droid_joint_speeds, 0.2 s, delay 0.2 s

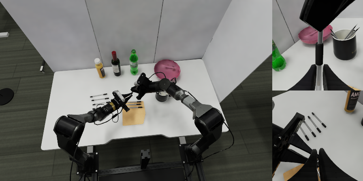R joints 31 97 -70 56 37 -68, 336 10 241, 29 76 -58, 89 -44 -13, 2. L joints -29 97 -35 31 -46 -1, 333 34 172, 60 -75 -28, -80 -55 -23, 8. Camera -133 16 1063, 49 -2 -87, -8 -100 -2

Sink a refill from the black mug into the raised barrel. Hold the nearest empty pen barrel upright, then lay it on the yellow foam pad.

[-0.04, -0.11, 0.02, -0.12, 0.06, 0.10, 0.83, -0.02, -0.02, -0.02, 0.00, 0.08, 0.01, 1.00]
